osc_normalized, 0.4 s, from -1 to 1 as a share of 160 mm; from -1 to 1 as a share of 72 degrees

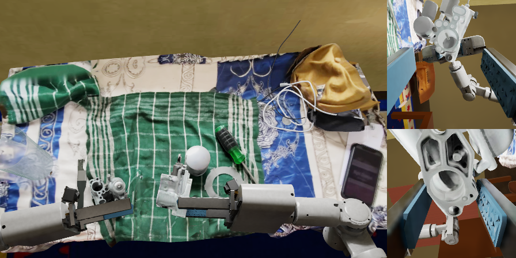R 392 -39 198, 8 100 -1, -17 0 -99, 37. L 396 70 204, 19 -98 -5, -4 -5 100, 56. Camera 286 -10 865, 36 -7 -93, -5 -100 6

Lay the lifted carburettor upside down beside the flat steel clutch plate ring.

[0.000, -0.002, 0.000, 0.012, -0.015, 0.007, 1.00, 0.000, -0.008, 0.003, -0.025, 0.022, 0.000, -0.16]
